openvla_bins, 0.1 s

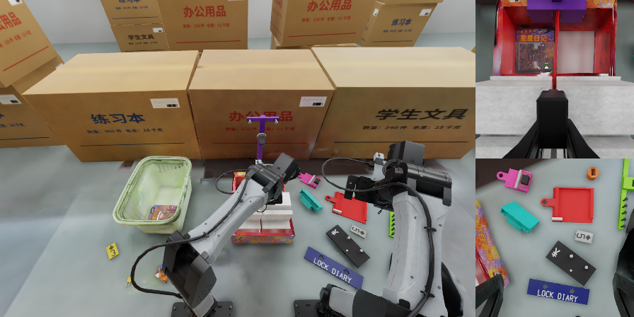R 384 115 601, 18 29 94, 93 26 -26, 98. L 87 131 696, 2 28 96, 100 -1 -2, 20. Camera 822, -2 -68 -73

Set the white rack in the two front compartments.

128 128 128 128 128 128 255 129 129 129 129 129 128 17
